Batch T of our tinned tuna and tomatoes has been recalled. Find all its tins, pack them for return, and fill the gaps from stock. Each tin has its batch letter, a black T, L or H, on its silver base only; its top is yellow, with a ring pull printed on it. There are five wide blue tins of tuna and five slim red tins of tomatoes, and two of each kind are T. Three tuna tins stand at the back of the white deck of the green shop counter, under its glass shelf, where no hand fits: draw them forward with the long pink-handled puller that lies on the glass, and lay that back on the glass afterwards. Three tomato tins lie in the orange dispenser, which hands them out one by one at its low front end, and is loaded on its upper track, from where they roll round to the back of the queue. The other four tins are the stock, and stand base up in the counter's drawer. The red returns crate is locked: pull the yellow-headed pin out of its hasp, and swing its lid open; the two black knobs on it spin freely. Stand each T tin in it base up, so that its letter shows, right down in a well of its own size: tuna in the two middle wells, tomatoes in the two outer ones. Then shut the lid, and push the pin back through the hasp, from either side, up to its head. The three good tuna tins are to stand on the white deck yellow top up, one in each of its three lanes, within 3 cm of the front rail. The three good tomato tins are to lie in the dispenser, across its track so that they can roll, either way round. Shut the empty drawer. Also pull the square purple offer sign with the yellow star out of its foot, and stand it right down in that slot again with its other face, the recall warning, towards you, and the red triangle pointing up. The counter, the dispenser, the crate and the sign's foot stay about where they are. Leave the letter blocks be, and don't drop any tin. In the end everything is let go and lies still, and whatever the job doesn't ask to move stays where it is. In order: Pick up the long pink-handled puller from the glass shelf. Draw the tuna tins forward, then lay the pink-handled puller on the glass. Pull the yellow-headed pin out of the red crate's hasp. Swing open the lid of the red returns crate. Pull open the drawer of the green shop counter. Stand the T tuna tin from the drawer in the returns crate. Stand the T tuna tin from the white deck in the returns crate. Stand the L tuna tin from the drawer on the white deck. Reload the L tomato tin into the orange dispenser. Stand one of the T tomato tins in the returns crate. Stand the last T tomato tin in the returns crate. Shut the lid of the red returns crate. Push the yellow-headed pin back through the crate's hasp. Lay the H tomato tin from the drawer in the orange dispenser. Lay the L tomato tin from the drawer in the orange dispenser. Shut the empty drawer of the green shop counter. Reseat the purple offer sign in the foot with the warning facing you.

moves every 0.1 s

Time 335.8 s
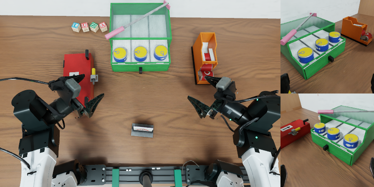C572 R550638298427521566567498574094 L466639300569521569571499429093

hold
hold
hold
hold
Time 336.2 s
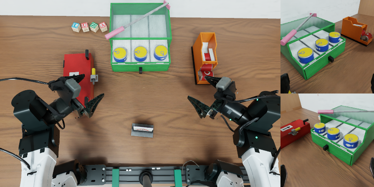C572 R550638298427521566567498574094 L466639300569521569571499429093

hold
hold
hold
hold
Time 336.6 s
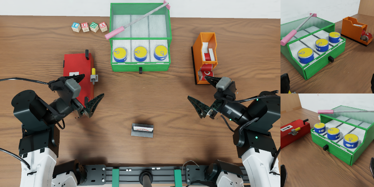C572 R550638298427521566567498574094 L466639300569521569571499429093

hold
hold
hold
hold
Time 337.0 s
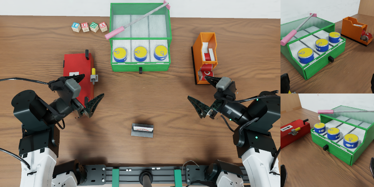C572 R550638298427521566567498574094 L466639300569521569571499429093

done
